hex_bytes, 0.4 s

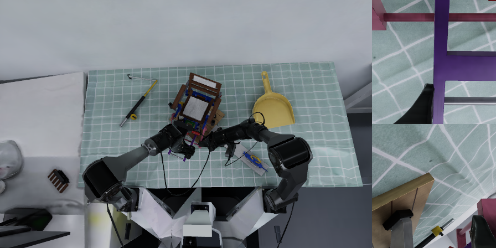R 7 986 222, -81 57 -10, -33 -59 -73, 14. L -89 970 193, 3 100 -2, 90 -3 -43, 79. Camera 1062, -6 95 30, 100 6 0

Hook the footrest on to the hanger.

800800800800800800FFF81380980280A80A8089B6
